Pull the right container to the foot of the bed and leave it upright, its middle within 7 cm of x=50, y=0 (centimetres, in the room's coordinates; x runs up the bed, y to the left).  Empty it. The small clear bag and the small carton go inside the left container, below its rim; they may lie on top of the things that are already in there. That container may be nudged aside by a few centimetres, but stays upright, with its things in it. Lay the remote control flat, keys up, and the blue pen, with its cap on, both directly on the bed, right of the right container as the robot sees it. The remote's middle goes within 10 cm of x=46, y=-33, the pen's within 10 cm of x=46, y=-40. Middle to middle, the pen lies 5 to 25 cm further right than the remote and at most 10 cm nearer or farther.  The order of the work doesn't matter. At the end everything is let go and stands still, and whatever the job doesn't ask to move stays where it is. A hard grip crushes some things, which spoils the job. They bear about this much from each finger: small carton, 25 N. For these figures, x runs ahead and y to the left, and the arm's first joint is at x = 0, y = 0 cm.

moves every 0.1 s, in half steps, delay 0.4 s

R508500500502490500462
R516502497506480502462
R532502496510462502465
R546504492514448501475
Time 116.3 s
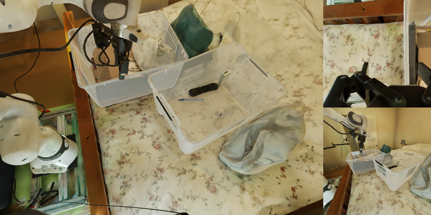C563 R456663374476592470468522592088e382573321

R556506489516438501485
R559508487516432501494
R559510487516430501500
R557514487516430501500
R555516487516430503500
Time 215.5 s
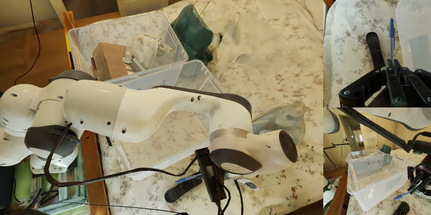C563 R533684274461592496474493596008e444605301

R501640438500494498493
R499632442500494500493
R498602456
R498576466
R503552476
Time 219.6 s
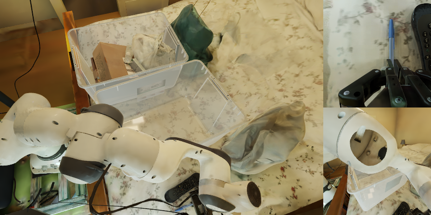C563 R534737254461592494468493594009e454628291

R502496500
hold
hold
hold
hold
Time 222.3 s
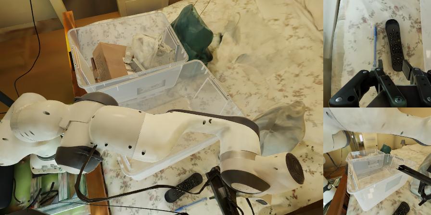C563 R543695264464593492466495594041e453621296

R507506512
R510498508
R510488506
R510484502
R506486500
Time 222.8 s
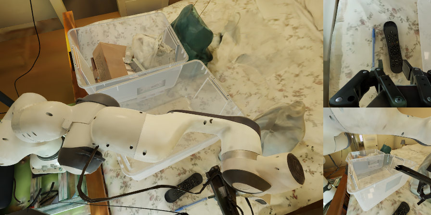C563 R542696265461592493467493594041e454623296

R502492498
hold
R496502498
R496502498
R496502498
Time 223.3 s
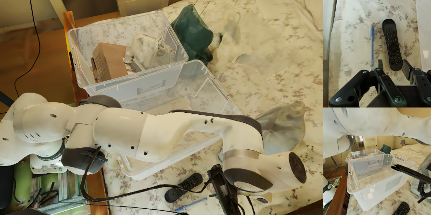C563 R544695266462592494468493594041e454625296

R496502498
R496502498
R496502498
hold
hold
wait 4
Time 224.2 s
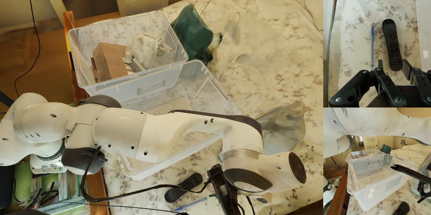C563 R543695266462592494468493594041e454625296

hold
hold
hold
hold
hold
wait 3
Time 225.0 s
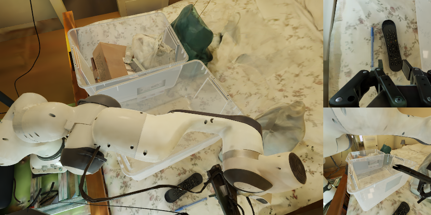C563 R543695265461592494468493594041e454624296

hold
hold
hold
hold
hold
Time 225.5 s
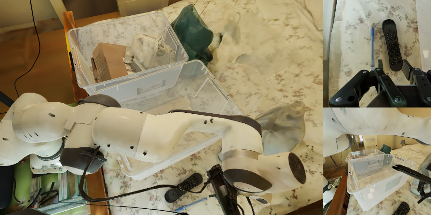C563 R543695265462592494468493594041e454624296

hold
hold
hold
hold
hold
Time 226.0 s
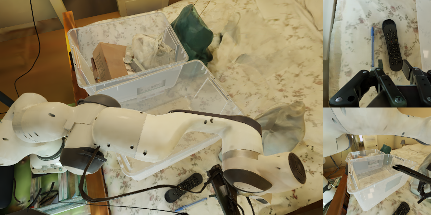C563 R543695265462592494468493594041e454624296

hold
hold
hold
hold
hold
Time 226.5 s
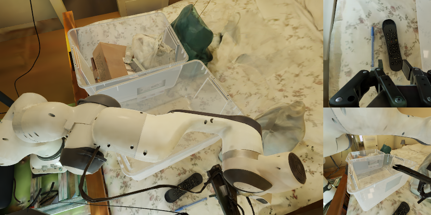C563 R543695265462592494468493594041e454624296

done
